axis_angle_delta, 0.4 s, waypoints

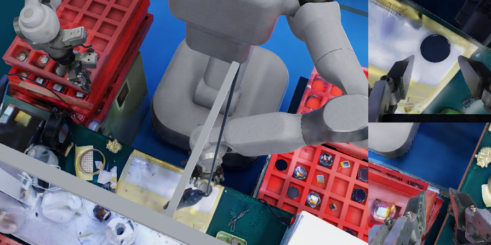R 301 -324 154, 0 25 -97, 86 49 13, 31. L 423 129 44, 11 6 -99, -48 88 0, 54. Camera 736 191 1313, -35 -15 -92, -40 92 0

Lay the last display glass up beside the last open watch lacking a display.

right position: 0.0 0.0 0.0; gripper: 3.2
left position: 0.3 0.0 -2.9; rotation: -0.66 -0.62 -0.41 0.2; gripper: 5.5
